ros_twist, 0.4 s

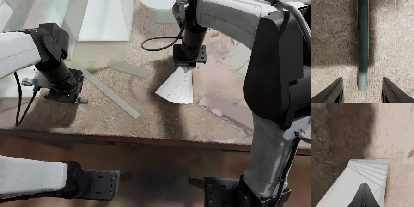R 393 -71 33, 1 0 -100, 1 -100 0, 0. L 260 297 44, 0 16 -99, 100 -6 -1, 41. Camera 46 4 525, 39 5 -92, 6 -100 -3

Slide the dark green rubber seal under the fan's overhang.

right_twist: {linear: {x: 0.000, y: 0.000, z: 0.000}, angular: {x: 0.00, y: 0.00, z: 0.00}}
right_gripper: {position: 0.000}
left_twist: {linear: {x: 0.000, y: -0.001, z: 0.000}, angular: {x: 0.00, y: 0.00, z: 0.00}}
left_gripper: {position: 0.040}
